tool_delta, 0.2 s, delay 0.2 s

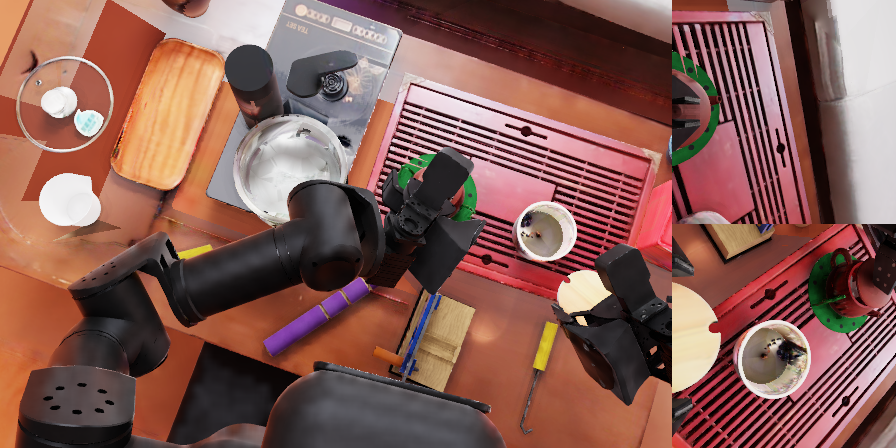R 349 1093 75, -27 87 42, 84 0 54, 85. L 155 1105 234, 40 72 57, 81 0 -58, 11. Camera 1252, 0 99 16, 100 0 0

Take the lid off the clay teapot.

R500500500500500500487 L538487528501501499489
